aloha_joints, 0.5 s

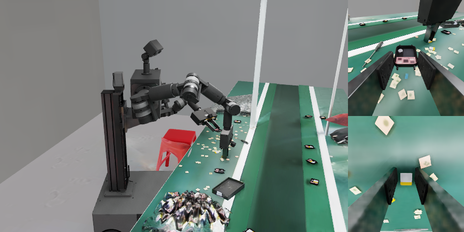R joints 17 71 113 61 -35 53 32, 529 -347 13, 0 1 -100, -35 -94 -1, 27. L joints -105 -109 161 -98 16 61 -24, 500 -118 83, 56 -71 -43, -79 -62 0, 37. Torso joints 445. Base. Head -21 47. Camera 225 -1918 824, 1 94 -34, 100 -1 0
[-1.832, -1.907, 2.806, -1.708, 0.281, 1.059, -0.419, 0.43, 0.298, 1.243, 1.970, 1.060, -0.602, 0.926, 0.554, 0.31, 0.445, 0.000, 0.000, 0.000, -0.360, 0.818]

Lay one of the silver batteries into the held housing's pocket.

[-1.832, -1.907, 2.806, -1.708, 0.281, 1.059, -0.419, 0.30, 0.296, 1.243, 1.969, 1.060, -0.602, 0.925, 0.555, 0.06, 0.445, 0.000, 0.000, 0.000, -0.358, 0.817]
